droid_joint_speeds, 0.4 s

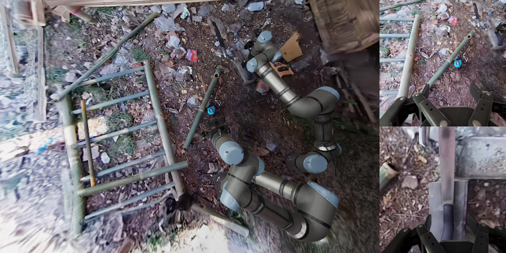R joints -72 -144 -41 -85 90 10, 834 -148 115, -1 0 -100, 14 -99 0, 78. L joints -44 -53 -111 -86 69 41, 374 343 434, 48 -2 -88, 1 -100 3, 87. Camera 255 494 1256, 19 -5 -98, -26 -96 0

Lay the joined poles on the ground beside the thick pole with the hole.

[0.00, 0.00, 0.14, -0.15, 0.00, 0.00, 0.11, 0.00, 0.00, 0.00, 0.00, 0.00, 0.00, 0.00]
